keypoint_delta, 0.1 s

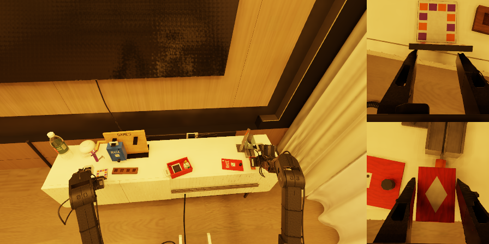R 437 899 581, -4 75 66, 100 -3 9, 42. L -457 906 445, -17 71 69, 97 0 23, 40. Camera 965, 1 71 71, 100 -1 0

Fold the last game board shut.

R436469499507499499476500501 L496501523495499501504499503
